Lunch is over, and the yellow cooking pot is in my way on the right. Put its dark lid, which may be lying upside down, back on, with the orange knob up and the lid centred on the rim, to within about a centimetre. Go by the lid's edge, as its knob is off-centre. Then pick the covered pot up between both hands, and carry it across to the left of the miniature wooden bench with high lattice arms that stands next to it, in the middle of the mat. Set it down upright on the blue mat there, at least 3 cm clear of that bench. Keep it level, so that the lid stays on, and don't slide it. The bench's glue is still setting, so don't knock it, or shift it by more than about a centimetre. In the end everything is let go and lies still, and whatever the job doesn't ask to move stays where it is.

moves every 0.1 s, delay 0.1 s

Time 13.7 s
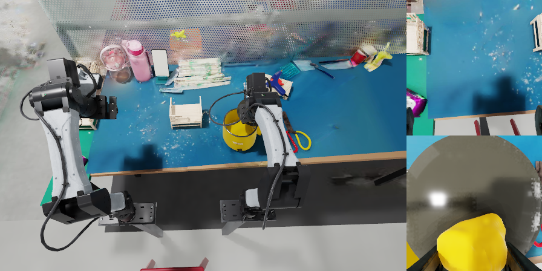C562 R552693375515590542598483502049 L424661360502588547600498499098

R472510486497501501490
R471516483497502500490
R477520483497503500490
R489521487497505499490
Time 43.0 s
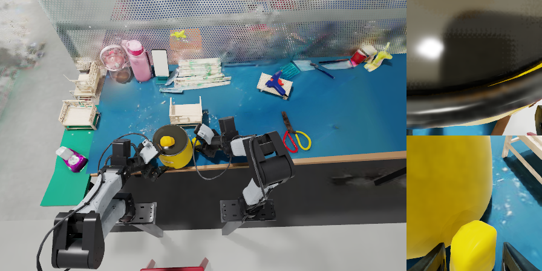C562 R496731364423558526535505594047 L465725342565563543558496418098

R501502498 L499500502
R501503497
R502503497
R502503497
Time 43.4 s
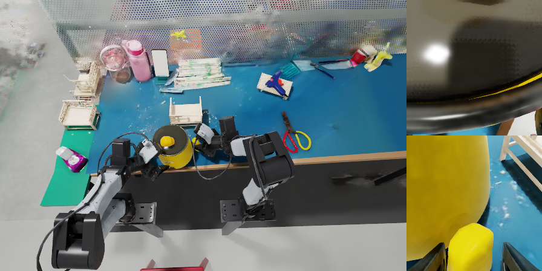C562 R496730364423558526535504594047 L465724343564562544558498419098

R501503497
R501503496
R501503497 L500502499
R501503497 L500502499
R501503497 L500502499
R501503497 L500502498
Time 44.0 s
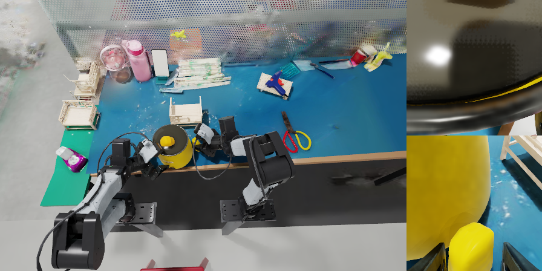C562 R496730364423558526535505594047 L465724343564562545558498419098

R501502498 L500502498
R500502498 L500502498
R500502498 L500502498
L500502499
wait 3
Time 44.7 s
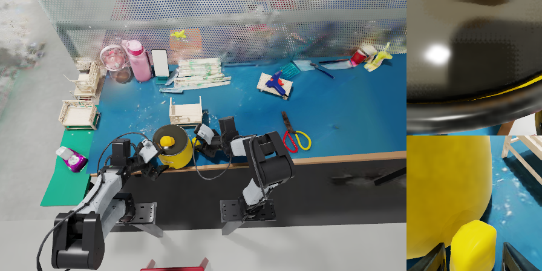C562 R496731364423558526535505593047 L465724343564562544558498419098

hold
hold
hold
hold
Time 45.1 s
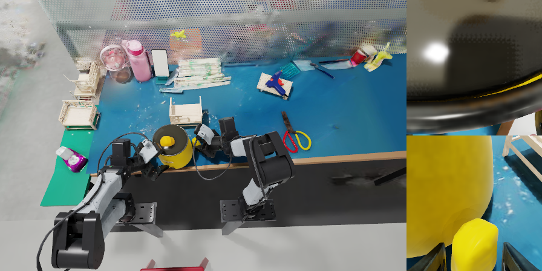C562 R496731363423558525535506593047 L465725343564563544558497419098

hold
R500500501500500500460 L501499500
R500500501500500500460 L502499501501501499500
R500499501500500500466 L503499502
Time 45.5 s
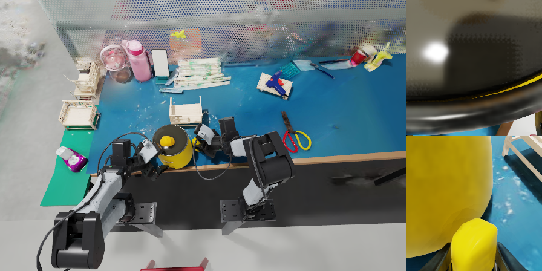C562 R496731363423559525535506593035 L465725343564563544558497419098

R500499501500500500465 L503499503
R498498499500499501465 L504497502
R496497498 L505496502502501498500
R489490494501494505490 L510485505506505495500
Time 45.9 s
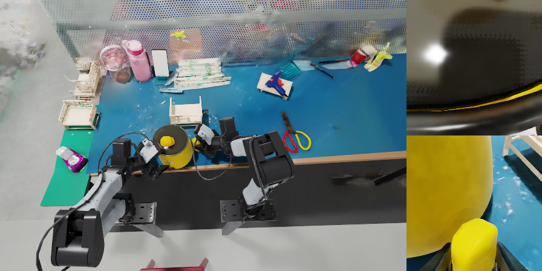C562 R496731363423559525535506593036 L465725343565562544559497419098

R482482492502491509490 L515475508511508493500
R479477490503488511490 L518468509514511492494
R475473489504486513490 L521461511517513490494
R475471490505486514490 L522458512519513490495
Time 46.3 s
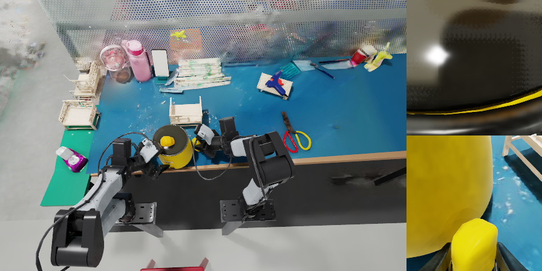C562 R496731363423559525535506593036 L465725344564562545559496420097

R474469491505486514490 L522454514521514490495
R474466491506486514490 L522451513522514490495
R474463490506486514490 L522447513522514490506
R473460490505486514490 L522445512521515490500
R472456490505486514490 L521442511521515490500
R469453491506486514490 L518440510520515490500
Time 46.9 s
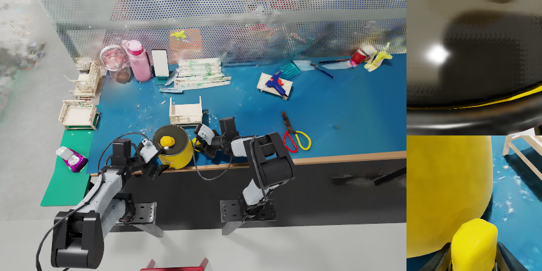C562 R496731363423559525536507593036 L465724343565562544559495419095

R465449493507486515490 L514439510521515490500
R461448494508486515490 L511440510521514490500
R460448494508485515490 L510442509521514490500
R459449493508485515490 L509444508520514491500
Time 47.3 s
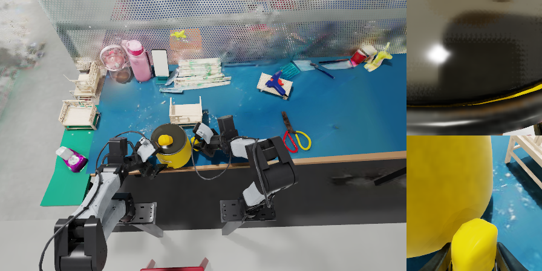C562 R494727362423559525535507593036 L463721343565562544559495419095

R459448492508485515490 L509444507520514491500
R458447492509485515490 L509445507520514491500
R458447493509485515490 L508446507520514490500
R458447493509485516490 L508448507520514490500
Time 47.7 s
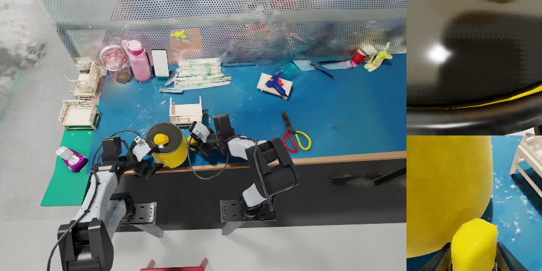C562 R491725362423560524535507594036 L460718342564562544560495420095

R457448493509485516490 L508449507520514490500
R457448493510486516490 L508451507519514490500
R457448494510486516490 L507453507519513489500
R456448494510486516490 L507454508519513489500
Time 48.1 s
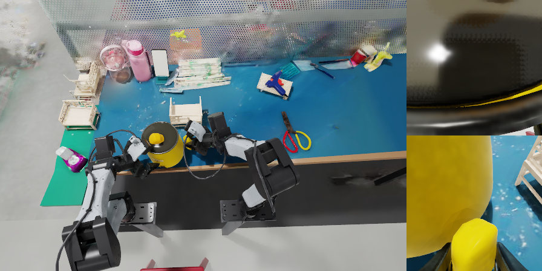C562 R487723361423559523534508594036 L456716341564563545561494421095

R455447495511486516490 L506455508519513489500
R453447496511486517490 L505457509519512489500
R451448496511486517490 L503459508519511489500
R449449497511485517490 L501461509518510489500
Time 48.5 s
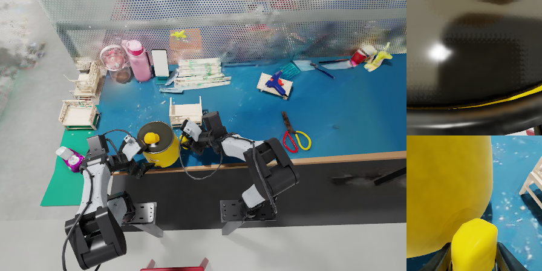C562 R483721361423560523534507594036 L452715341564562545560494421095

R446450497511485518490 L499463509517509489500
R445450498511485518490 L498464510517508489500
R445450498511486519490 L498465510517507489500
R445449498512486519490 L498465511517506489500
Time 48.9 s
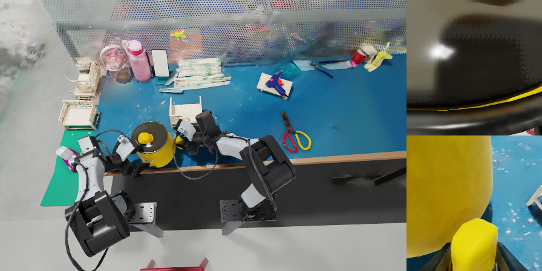C562 R477721361424561522533507594036 L447715341565562544561493421095

R445448499512486519490 L498465512517506489500
R450447499512486519490 L504465512517506488500
R450447499512486520490 L503465512517505488500
R449447499512486520490 L502466512516504488500
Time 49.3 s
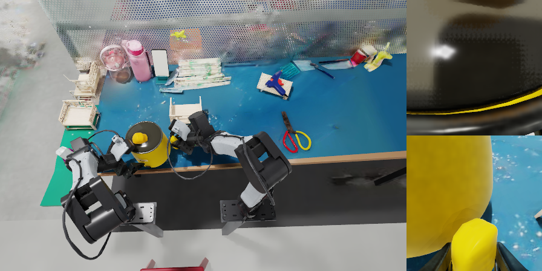C562 R473721362424561522533507594036 L442715341564562544561493421095

R451447499512486520490 L504466513516504488500
R449446500513486520490 L503467514516504488500
R448446499513486520490 L501467514515503488500
R450446499513486520490 L503468513515503488500
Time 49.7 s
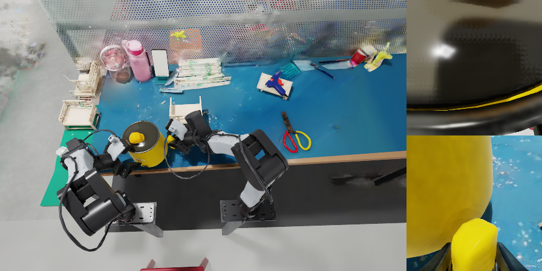C562 R469722362424561522533508594036 L438716342564562545561493421094

R448446500513486520490 L502468514515502488500
R447446500513486520490 L502469514514502488500
R450446499512487520490 L504469514514502488500
R449446500512487520490 L503470515514503488500
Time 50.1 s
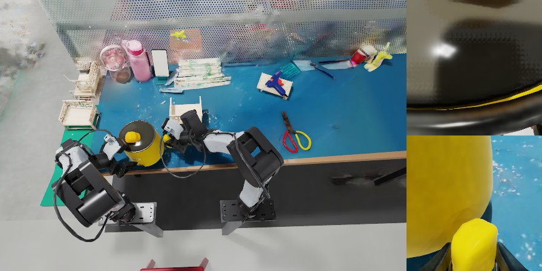C562 R465722363424561522533507594036 L435716343564562545561494421094

R448446500512488521490 L502471515513502488500
R449446499512487521490 L503471514513502488500
R453445498513487521490 L507470512513502489500
R452445499513488520490 L506471514512502488500
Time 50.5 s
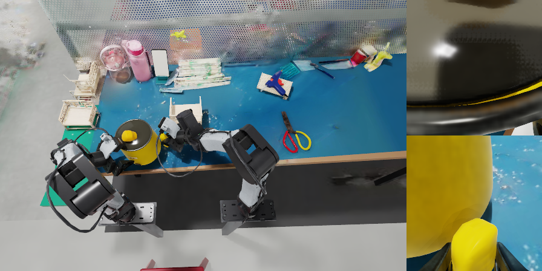C562 R462723364424561522533507594036 L431716344565561545560495421094

R453445498513488520490 L508471513512502488500
R449446501513488520490 L503473516511502488500
R451446499512488520490 L506473513511502488500
R453445498512487520490 L508472512511501488500
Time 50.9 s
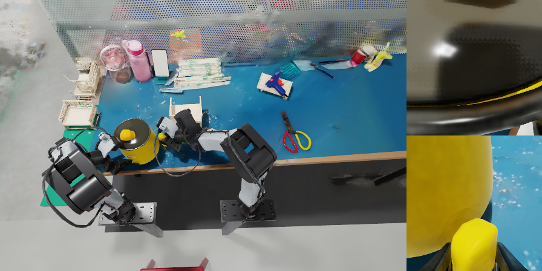C562 R460723365424561524535507594036 L429717346565561545560495420094

R451446499512488521490 L507474514511502488500
R448447501513488521490 L504475517510502488500
R448447501513488521490 L504475516510502488500
R451445499513488521490 L508474513510501488500
